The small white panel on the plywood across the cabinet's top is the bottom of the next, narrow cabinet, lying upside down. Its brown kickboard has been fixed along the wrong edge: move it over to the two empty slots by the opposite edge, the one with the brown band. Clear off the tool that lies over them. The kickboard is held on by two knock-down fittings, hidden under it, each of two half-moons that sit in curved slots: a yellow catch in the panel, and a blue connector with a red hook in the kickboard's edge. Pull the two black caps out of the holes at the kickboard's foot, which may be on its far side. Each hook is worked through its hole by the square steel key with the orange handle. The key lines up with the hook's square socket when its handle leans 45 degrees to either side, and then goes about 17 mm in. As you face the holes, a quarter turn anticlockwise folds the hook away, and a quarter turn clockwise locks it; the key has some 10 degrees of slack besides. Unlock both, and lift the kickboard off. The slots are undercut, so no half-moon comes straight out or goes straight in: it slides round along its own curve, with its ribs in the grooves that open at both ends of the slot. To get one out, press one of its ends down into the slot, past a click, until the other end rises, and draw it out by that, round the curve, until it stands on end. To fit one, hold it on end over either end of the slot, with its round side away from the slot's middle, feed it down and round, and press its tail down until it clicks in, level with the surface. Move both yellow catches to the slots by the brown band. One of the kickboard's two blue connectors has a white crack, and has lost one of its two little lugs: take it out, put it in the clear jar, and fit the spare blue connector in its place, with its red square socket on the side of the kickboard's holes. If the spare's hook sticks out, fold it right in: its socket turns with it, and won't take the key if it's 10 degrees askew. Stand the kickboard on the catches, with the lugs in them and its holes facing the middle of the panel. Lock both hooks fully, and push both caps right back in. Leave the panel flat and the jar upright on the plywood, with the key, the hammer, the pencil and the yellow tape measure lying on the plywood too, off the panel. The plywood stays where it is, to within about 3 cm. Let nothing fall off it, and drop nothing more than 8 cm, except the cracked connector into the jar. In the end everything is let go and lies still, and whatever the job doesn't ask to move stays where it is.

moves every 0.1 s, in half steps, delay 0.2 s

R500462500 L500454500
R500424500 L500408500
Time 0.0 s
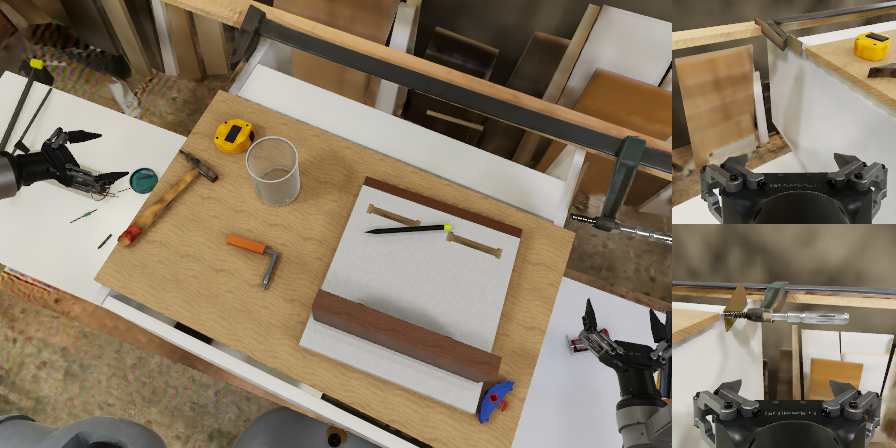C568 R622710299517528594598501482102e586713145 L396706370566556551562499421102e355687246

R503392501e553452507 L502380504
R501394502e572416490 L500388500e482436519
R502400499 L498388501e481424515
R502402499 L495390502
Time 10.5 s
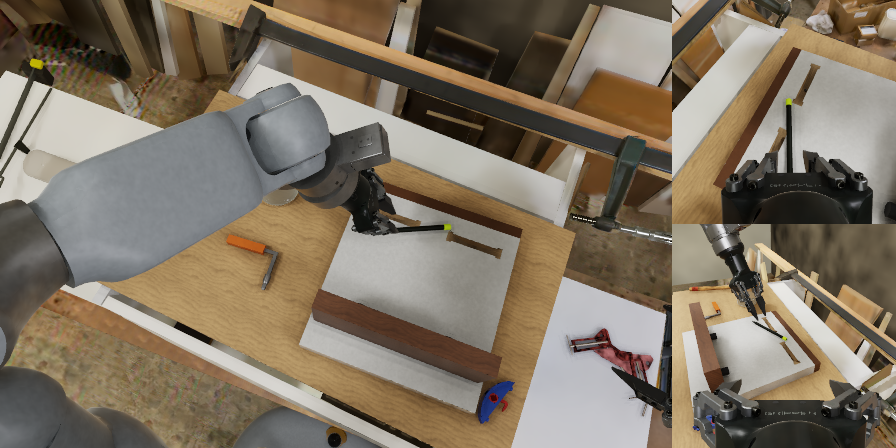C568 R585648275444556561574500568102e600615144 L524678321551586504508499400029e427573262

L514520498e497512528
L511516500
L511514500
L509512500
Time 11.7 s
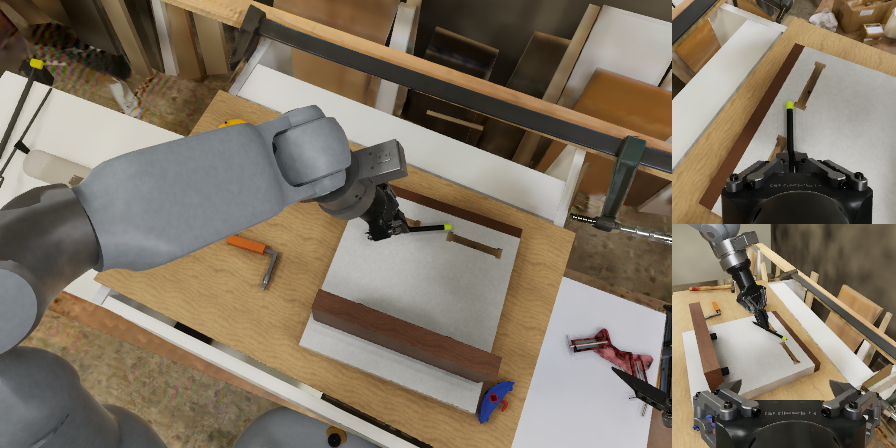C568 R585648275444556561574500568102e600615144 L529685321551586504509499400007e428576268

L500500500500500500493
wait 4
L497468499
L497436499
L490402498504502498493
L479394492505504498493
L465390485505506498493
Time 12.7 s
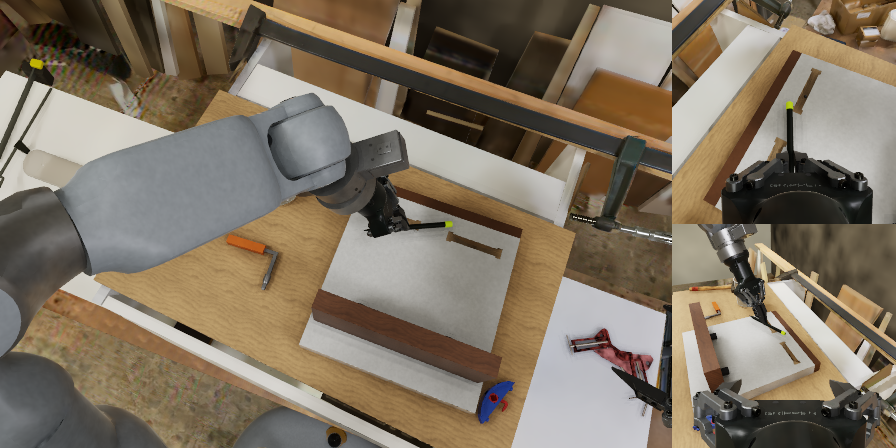C568 R585648275444556561574500568102e600615144 L527675320550586503508499400007e425574263

L456394480506508499493e469482422
L448426477508508499493e472486423
L441458476508510499493
L434478470503510501493
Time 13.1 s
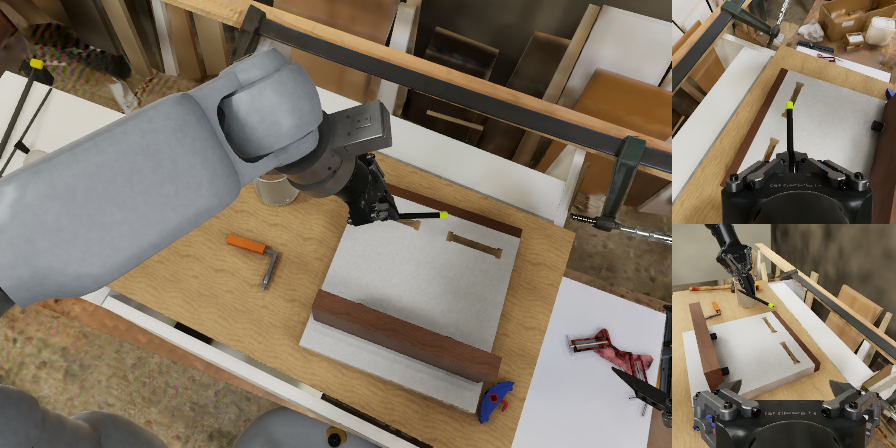C568 R585648275444556561574500568102e600615144 L519655316551586504502504400007e417572251

L435486468503512501493e460504450
L436494465504512500493e465504446
L432504465503512501493
L456504476500508500493
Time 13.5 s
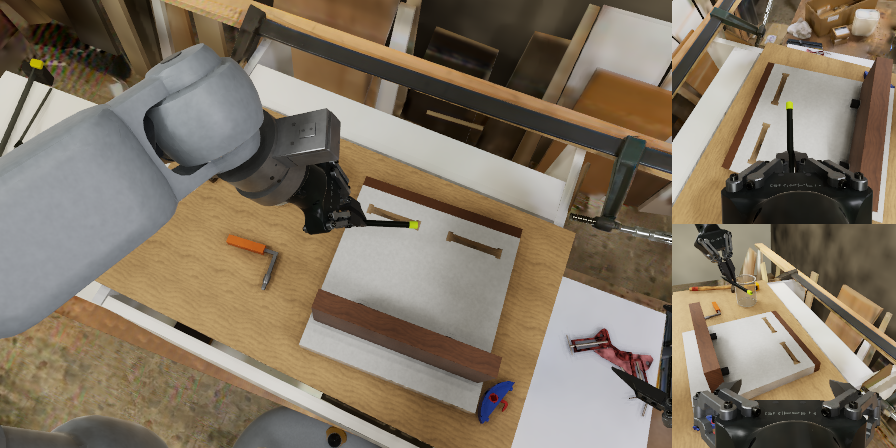C568 R585648275444556561574500568102e600615144 L506652310551586502494507400007e409573242

L457502478498508501493
L444500468499512503493e470512467
L434498466500514500493e459516462
L457500478500508500493
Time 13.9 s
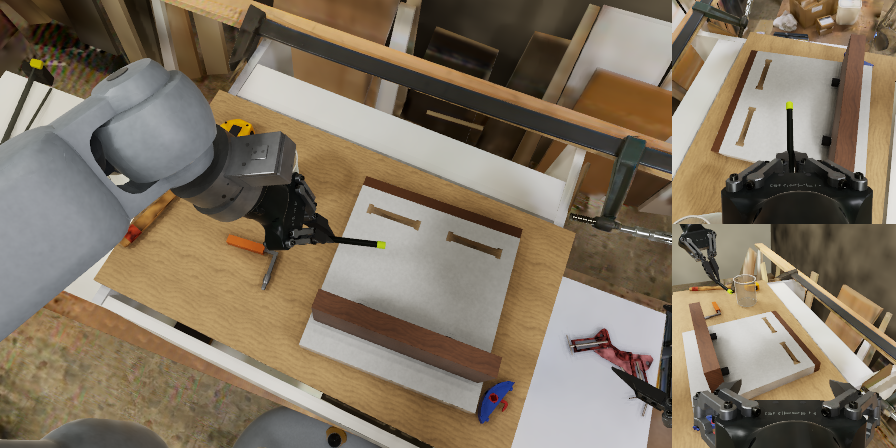C568 R585648275444556561574500568102e600615144 L496652304550586498486506401007e401575236

L457502478497508499493
L445502470498514501493
L434500466496514502493
L459498477498510501493
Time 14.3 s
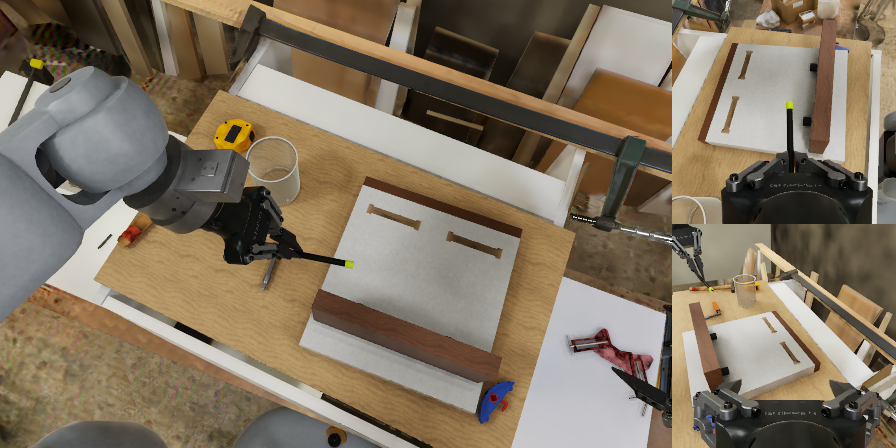C568 R585648275444556561574500568102e600615144 L485653299550587494478506403007e395578231

L462510480497510499493
L448522471496514500493
L439528466494514501493
L453542473496512500493
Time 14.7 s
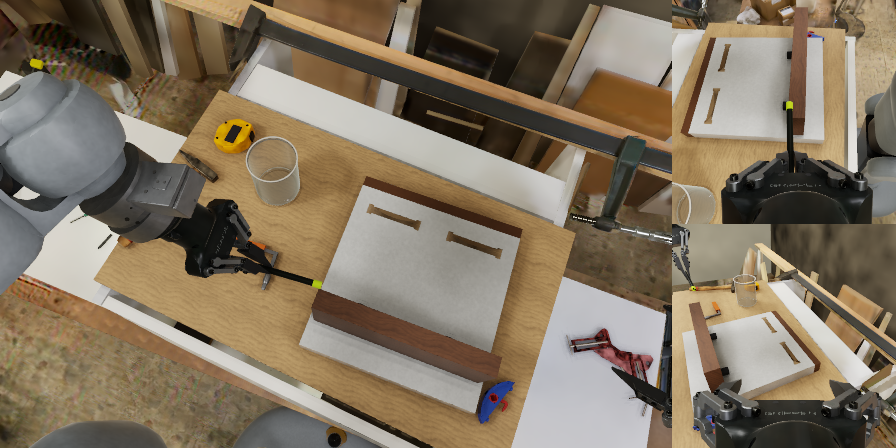C568 R585648275444556561574500568102e600615144 L476655293548587488469504405007e387583229

L467558480496508500493
L469568481496508500493
L480542485
L485544487
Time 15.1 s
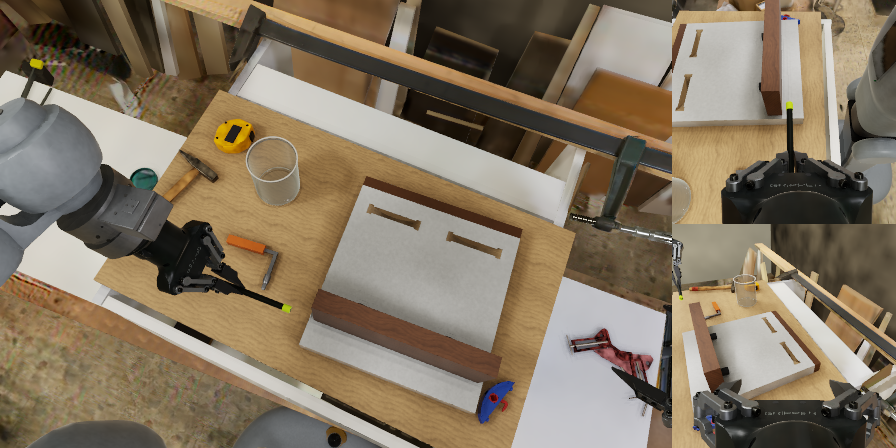C568 R585648275444556561574500568102e600615144 L467665289547586482462501407007e381587229

L485558491500504500493
L482572484496506500493
L490546487
L491540491
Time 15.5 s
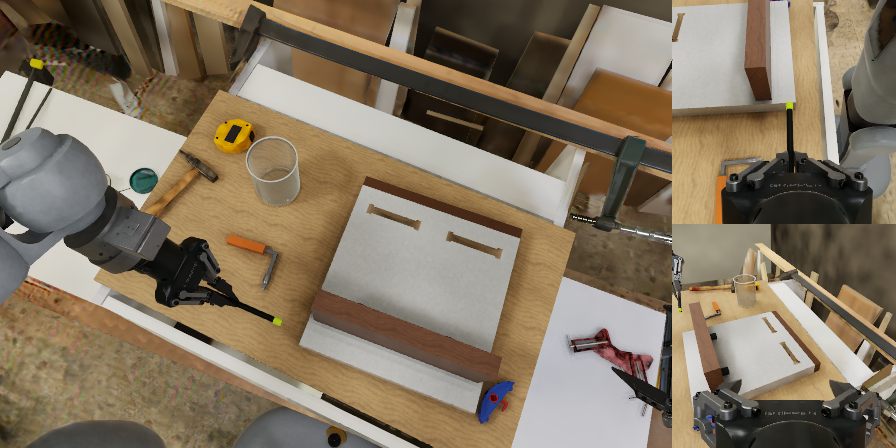C568 R585648275444556561574500568102e600615144 L464676288547586480460501408007e378590230

L491542495500502500493e503496507
L491544491e507496510
L492536493498502501493
L495526494
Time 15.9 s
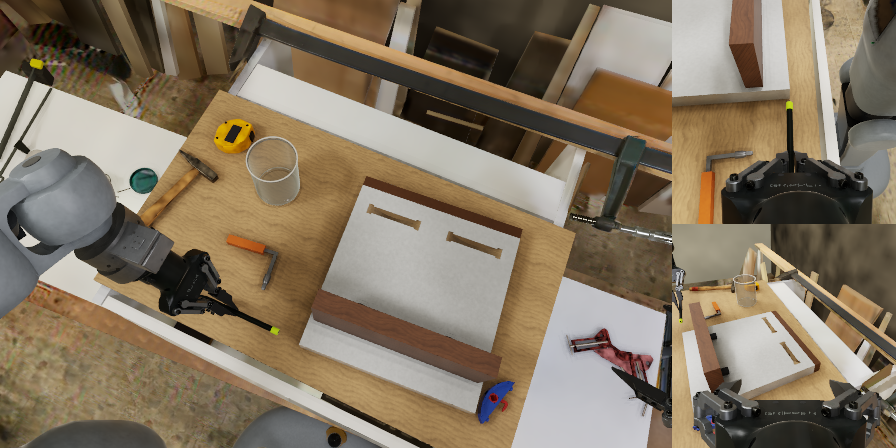C568 R585648275444556561574500568102e600615144 L463684287547586479459500409007e377591232

L497522497
L499520498
L499518498
L498516496
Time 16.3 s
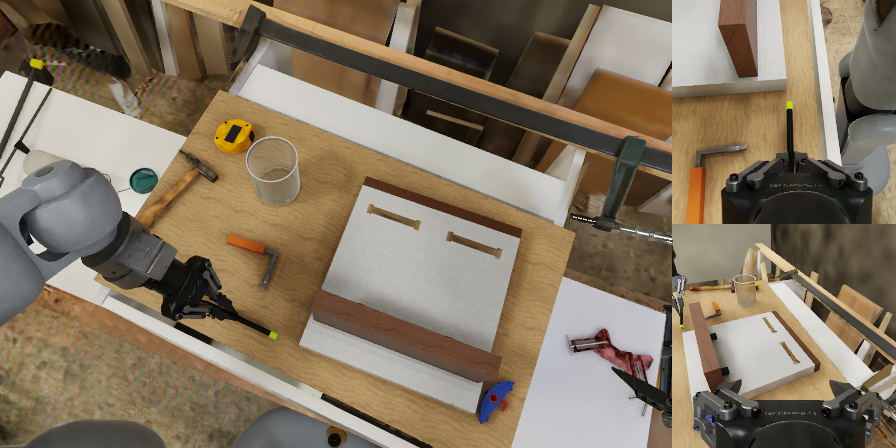C568 R585648275444556561574500568102e600615144 L462688286546586479458500409007e377591234

L499516498
L499516498
L499510498
L499504498e508494503
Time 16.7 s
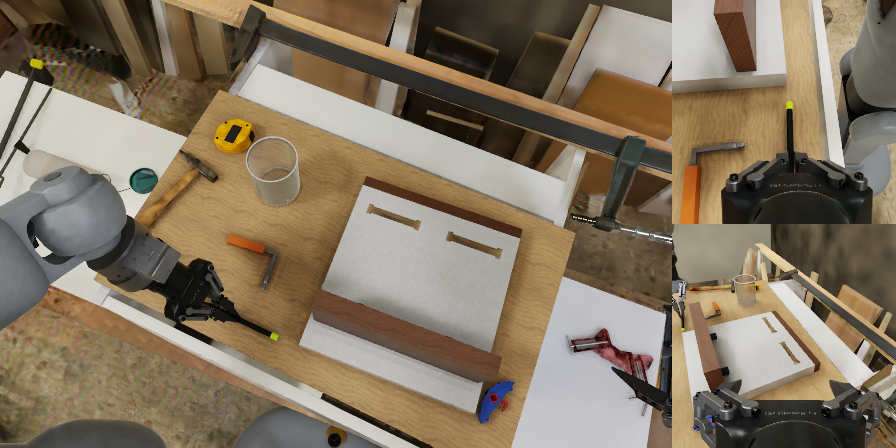C568 R585648275444556561574500568102e600615144 L462691286546586479458500409007e377591235

Le507494501
hold
hold
hold
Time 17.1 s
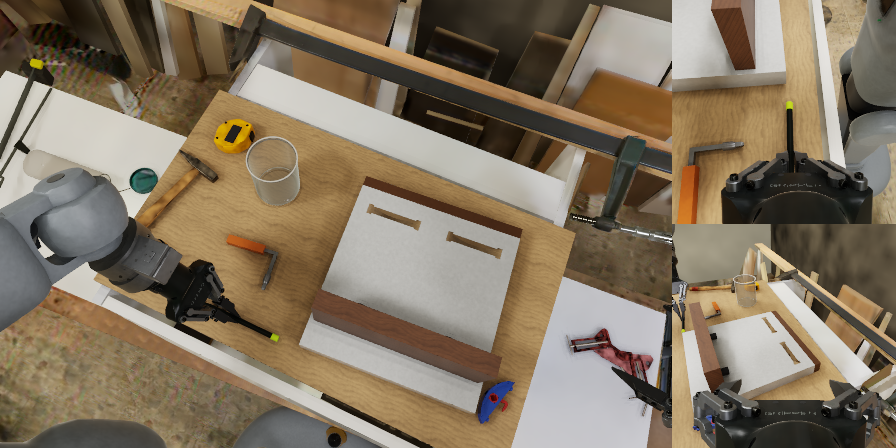C568 R585648275444556561574500568102e600615144 L462692286546586478458500409007e377590235

L499502498500500500516
L499500498500502500516
L500500500500500500514
L500500500500500500505
hold
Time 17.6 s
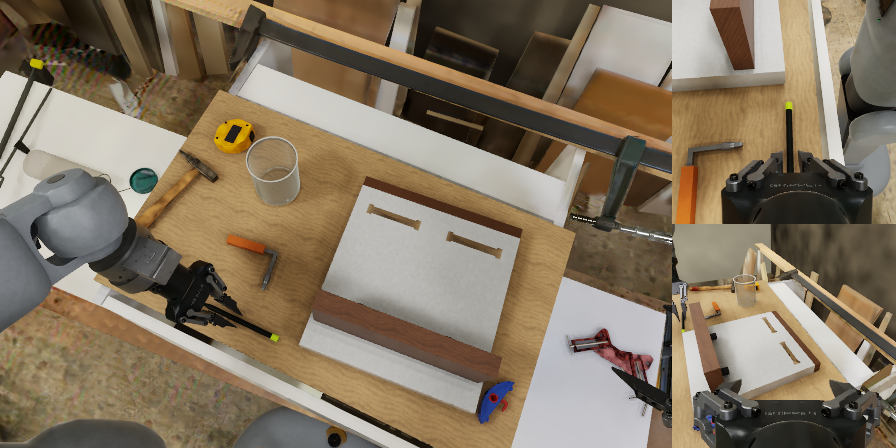C568 R585648275444556561574500568102e600615144 L462692286546586478458500409022e377590235

hold
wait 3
L492470506
L481440511
L494422540512508497513
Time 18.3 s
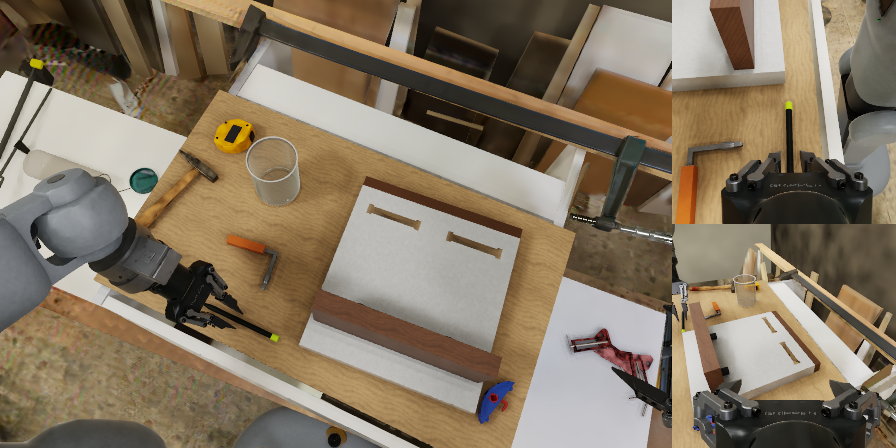C568 R585648275444556561574500568102e600615144 L461690285546586477458498409023e377590235

L511422559520514491513
L527430571526520489510
L535438574528524490500e509492531
L543452566527526492500e518486536
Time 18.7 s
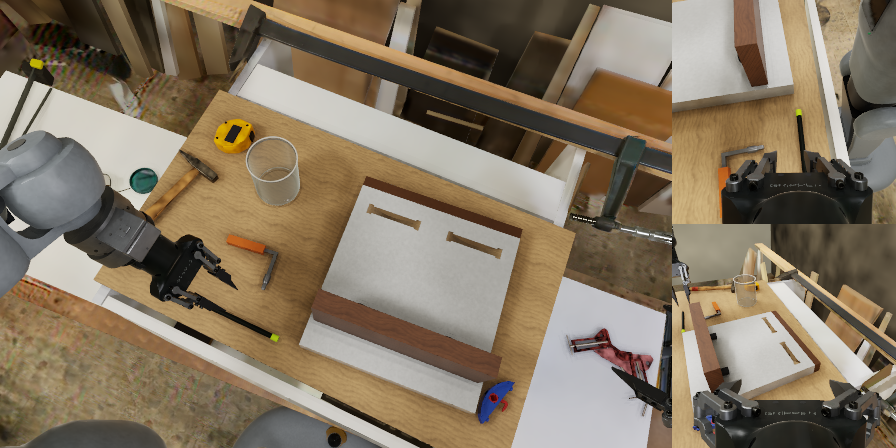C568 R585648275444556561574500568102e600615144 L463676295548586483450511414035e377590234

L542464560528526494500
L527480536515516495500
L532488527514518498500
L544494531521526502500
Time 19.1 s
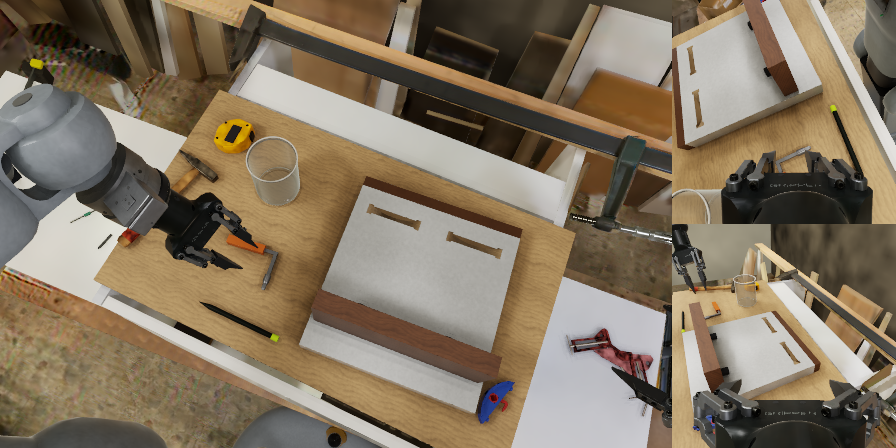C568 R585648275444556561574500568102e600615144 L470668305550586489437527427036e380589242

L554492522520532504500e545474541
L553494511517534508500
L554494502514534511500
L555494495512536512500
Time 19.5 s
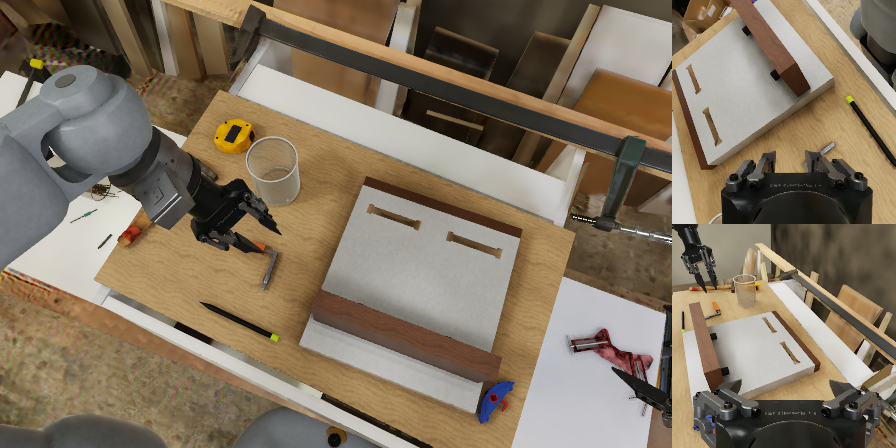C568 R585648275444556561574500568102e600615144 L480667309545589490423533446036e386585249

L550498489508536514500
L547500483507534515500
L544504480507536516500
L543506479505536515500
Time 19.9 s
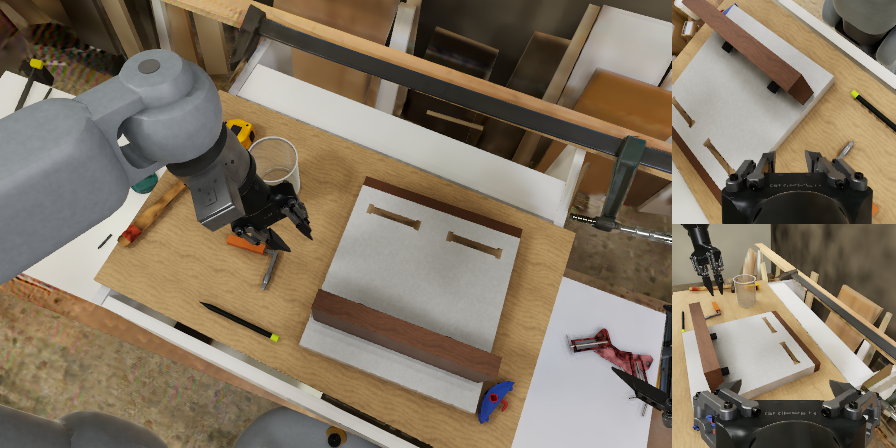C568 R585648275444556561574500568102e600615144 L490667306533593486409528469036e398580256

L541508475503536516500e554496546
L541510473503536516500e552500547
L543510470502536514500
L542512470503536516500
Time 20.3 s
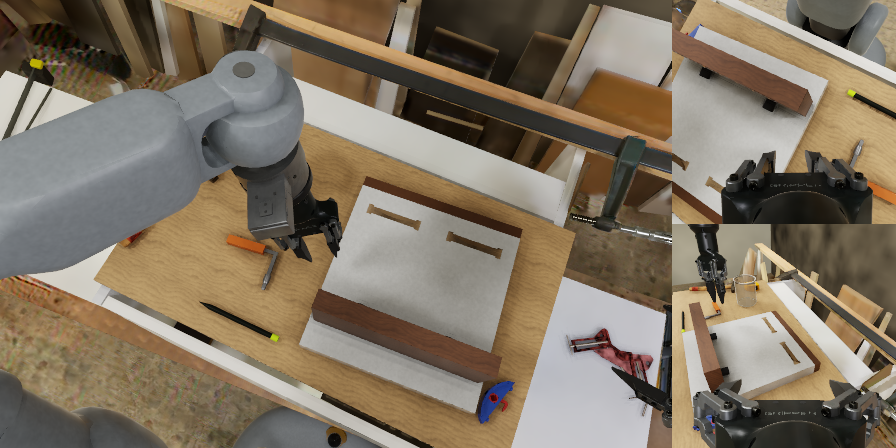C568 R585648275444556561574500568102e600615144 L498669301518597482402517495036e411578263

L536510473502532514500
L531508475501528513500e540512541
L522506481500522511500e525518546
L517504488500512504500
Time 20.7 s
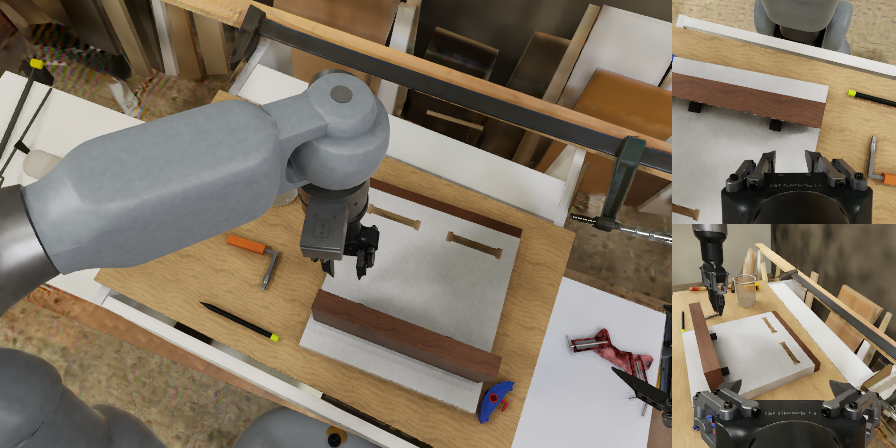C568 R585648275444556561574500568102e600615144 L505671295503598481402506518036e422577269

L512502492500510504500
L512504492500510504500
L513506490500512504500e514512527
L511504491500510504500e509516529
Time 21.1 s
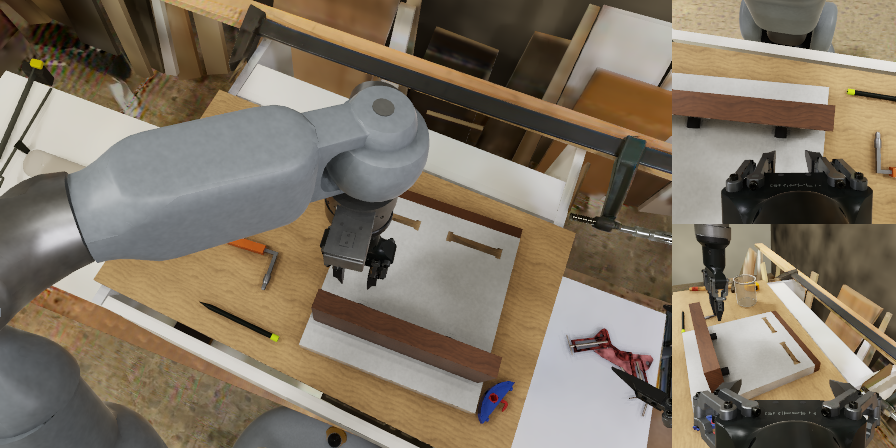C568 R585648275444556561574500568102e600615144 L507673293497598481404502526036e426579274

L513504490500510504500
L511502491500510504500
L507502492502508504500
L505502498e504508514
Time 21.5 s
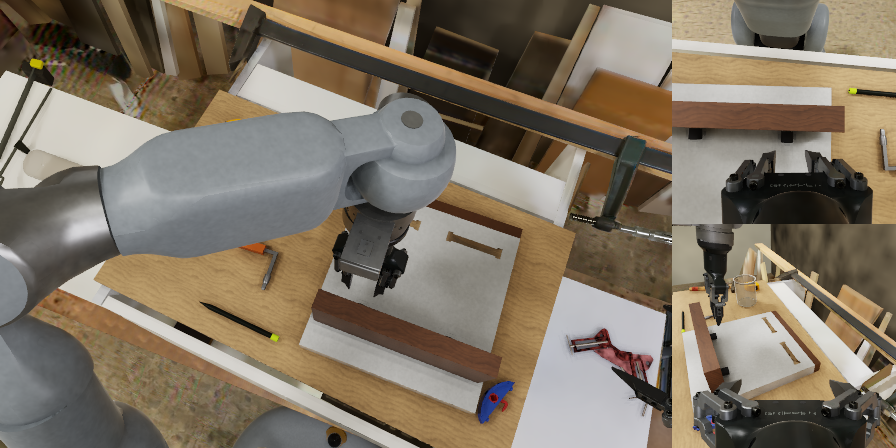C568 R585648275444556561574500568102e600615144 L509673290492598481406499534036e429581278

Le498510514
hold
hold
hold
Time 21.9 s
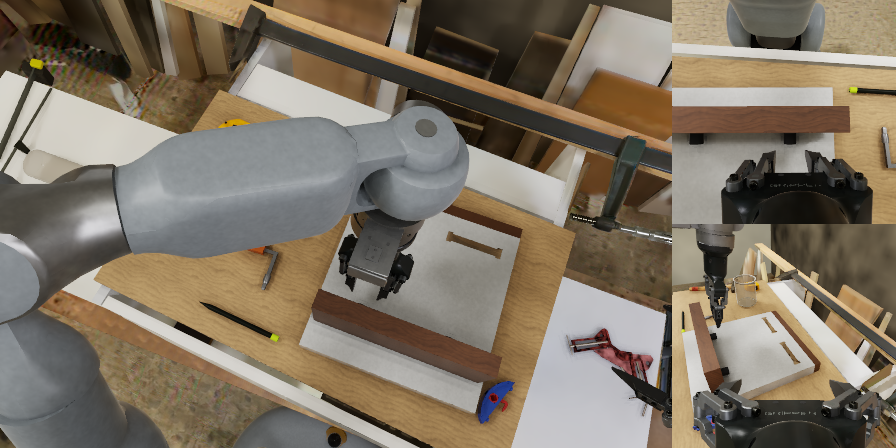C568 R585648275444556561574500568102e600615144 L510674290491598482406498535036e430582279

hold
L498516495498500501494
L495530489498500501494
L492534486496502502495
L491528489
L494524492
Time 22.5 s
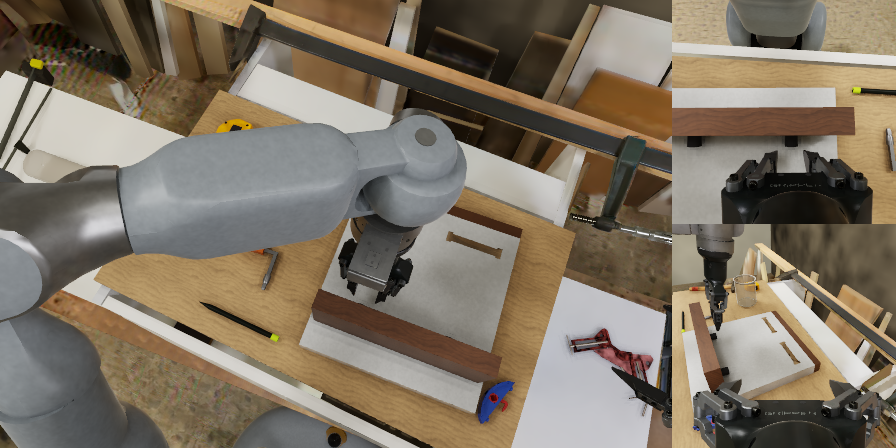C568 R585648275444556561574500568102e600615144 L510678289491598481407498535030e430582280

L497520493e495510513
L496518495e494510516
L498512495
L499512494
